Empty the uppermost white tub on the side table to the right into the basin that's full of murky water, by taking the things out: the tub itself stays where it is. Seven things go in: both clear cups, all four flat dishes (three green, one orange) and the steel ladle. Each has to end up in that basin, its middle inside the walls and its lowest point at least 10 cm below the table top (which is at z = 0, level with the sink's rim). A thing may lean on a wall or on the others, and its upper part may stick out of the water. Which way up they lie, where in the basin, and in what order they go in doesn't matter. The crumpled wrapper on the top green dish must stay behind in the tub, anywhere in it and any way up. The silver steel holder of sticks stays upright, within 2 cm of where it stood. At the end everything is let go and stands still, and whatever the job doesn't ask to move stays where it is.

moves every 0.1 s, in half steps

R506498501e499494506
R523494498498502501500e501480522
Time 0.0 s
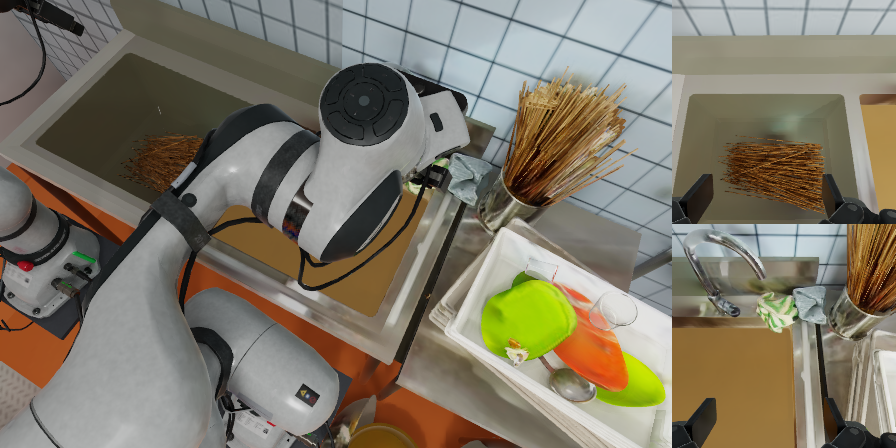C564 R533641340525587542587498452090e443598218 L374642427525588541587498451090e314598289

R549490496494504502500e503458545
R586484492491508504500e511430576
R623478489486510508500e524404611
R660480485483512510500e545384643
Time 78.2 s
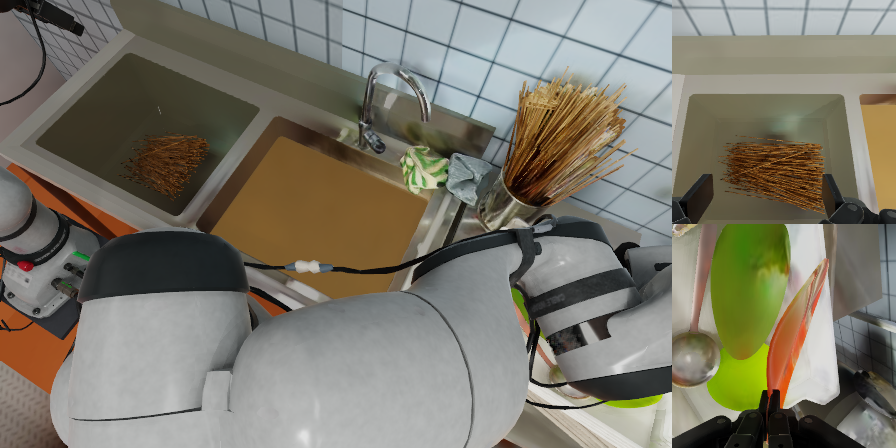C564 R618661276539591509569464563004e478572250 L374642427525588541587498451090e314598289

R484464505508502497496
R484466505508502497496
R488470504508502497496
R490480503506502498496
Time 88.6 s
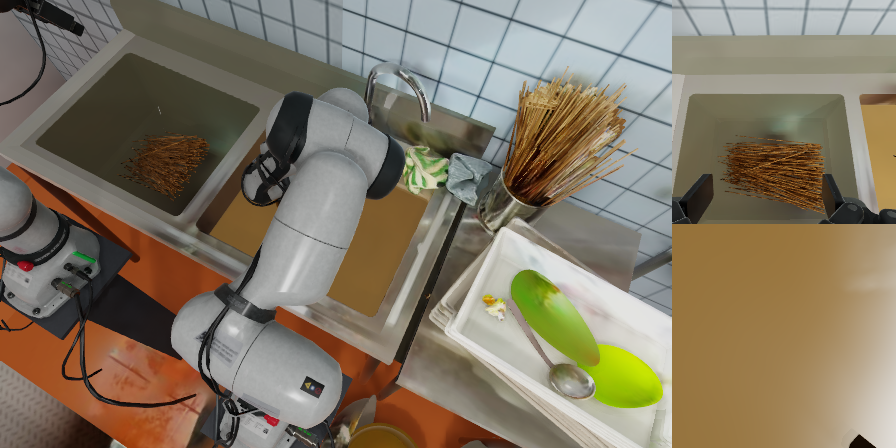C564 R488779354526572435527430434030e505629343 L374642427525588541587498451090e314598289

R505510494498496497500
R502508496
R502504499
hold
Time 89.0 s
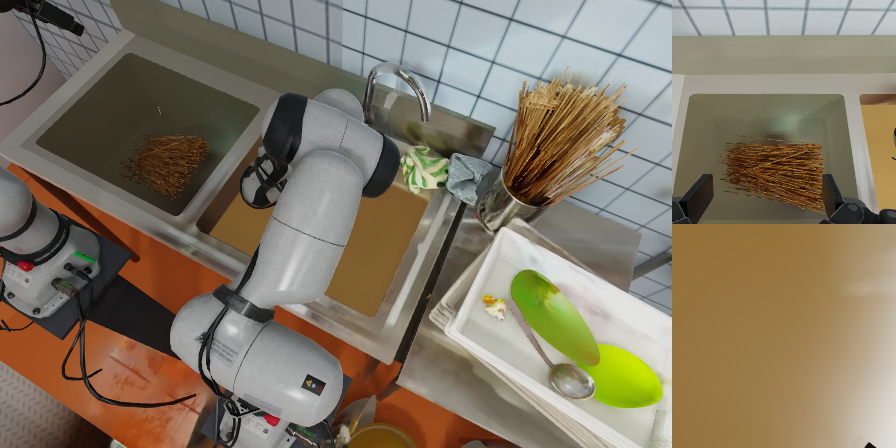C564 R488780354528571435527429435030e504630344 L374642427525588541587498451090e314598289

hold
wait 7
R490460524
R481422551
R488378558506510495500
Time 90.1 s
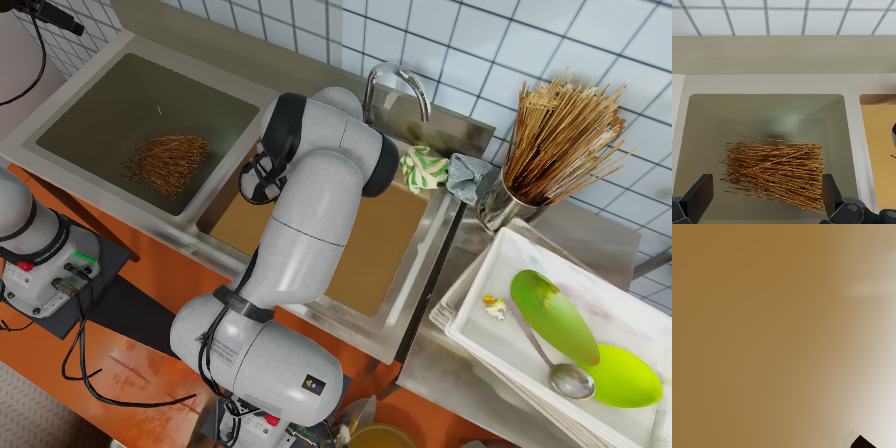C564 R488779356528571435527430434030e503630344 L374642427525588541587498451090e314598289

R499344553514518492500
R521326529520526490500
R526362501514520492500
R535364480514522492500
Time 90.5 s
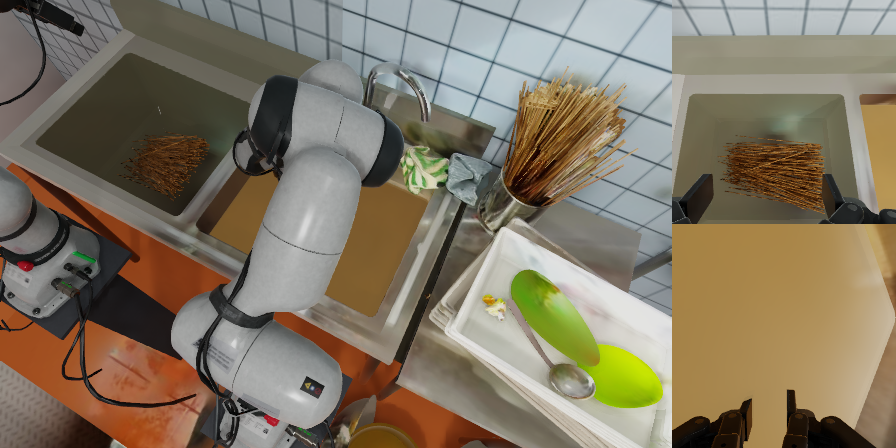C564 R489760367526575440519435427030e502615338 L374642427525588541587498451090e314598289

R540368463516528491500
R545360457520534490500
R558354450526536488500
R568350443528538487500
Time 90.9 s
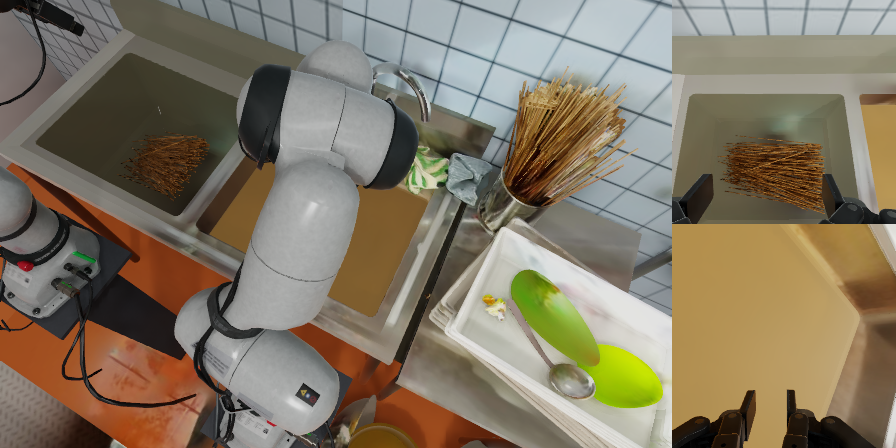C564 R498740365521579443503441419030e503597324 L374642427525588541587498451090e314598289

R575356433528538487500
R578362423528536487500
R580370419527534490500
R580376417526532491500
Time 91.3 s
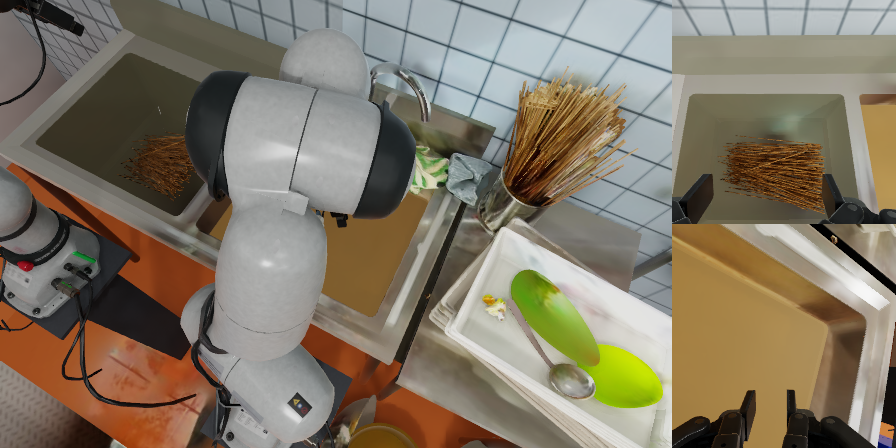C564 R511721357516584449484451414030e496581305 L374642427525588541587498451090e314598289

R583380417525532494500
R585382420525532494500
R587386422527532493500
R586386425527534493500
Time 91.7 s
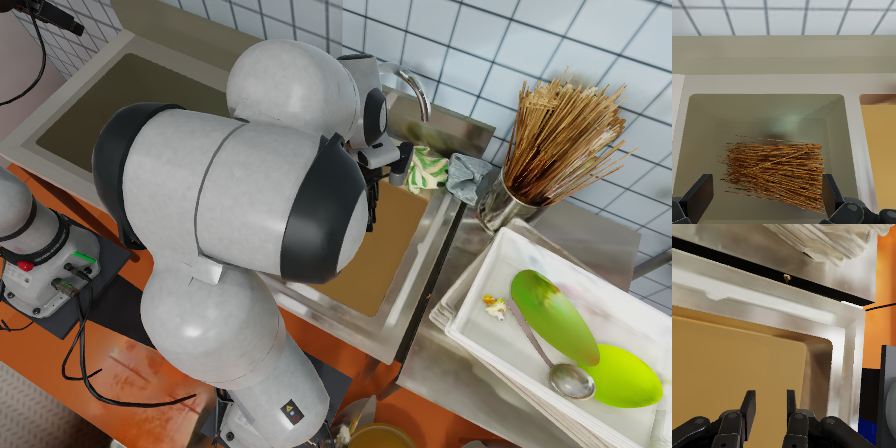C564 R526704346511588455467460414030e483572288 L374642427525588541587498451090e314598289

R585392426527534493500
R585394426526534496500
R587400422525536497500
R588406421524536500500
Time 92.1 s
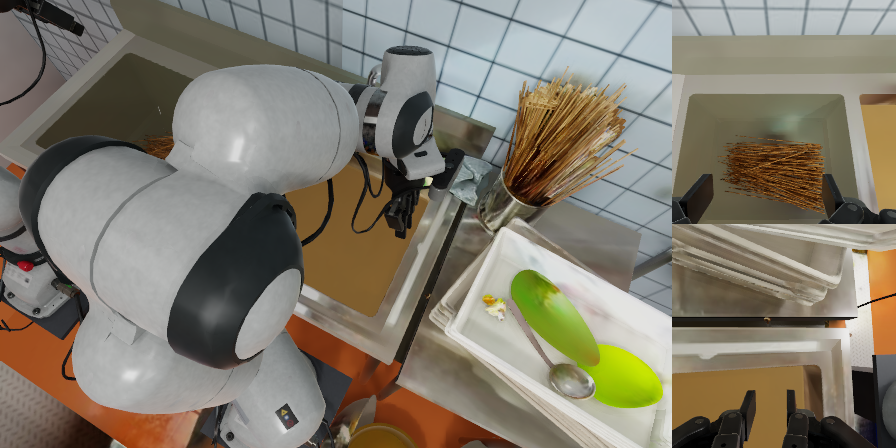C564 R540692337508592462452470417030e473570277 L374642427525588541587498451090e314598289

R576420427523534501500
R566434437521530502500
R556444447518528501500
R534456468514518502500
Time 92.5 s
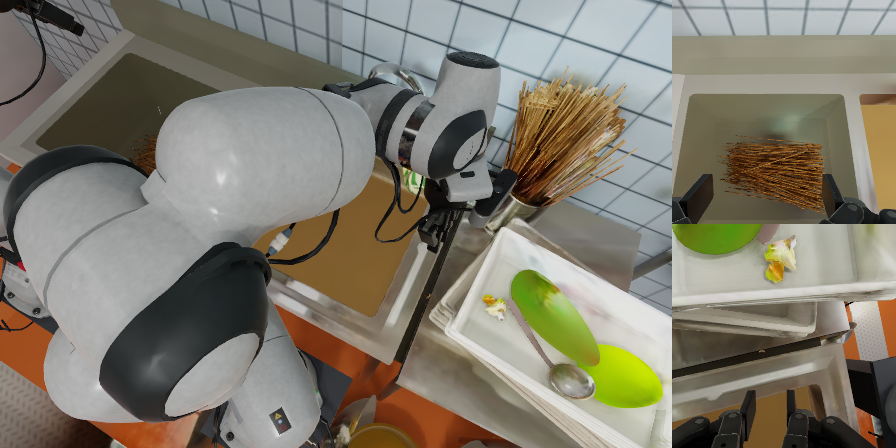C564 R554682324504595469437478426030e469570272 L374642427525588541587498451090e314598289

R538460470515518504500
R542460467515518504500
R554456458516522505500
R542462467514518505500
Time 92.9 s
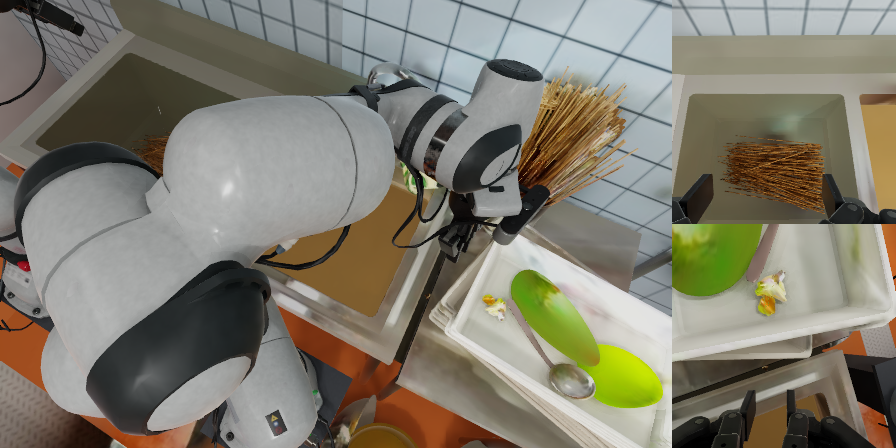C564 R562678318501596473430482432030e469570271 L374642427525588541587498451090e314598289

R547464466514518505500
R550470466515518504500
R559472459516520505500
R548478470515516507500
